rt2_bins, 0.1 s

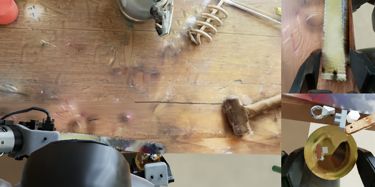R 30 -147 -55, 69 10 -72, 14 -99 0, 60. L 81 79 12, -4 -58 -81, -100 5 1, 39. Camera 147 7 853, 5 -14 -99, 3 -99 15

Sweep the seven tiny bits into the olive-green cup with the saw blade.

0 128 128 128 128 128 128 111 128 128 128 128 128 128 144
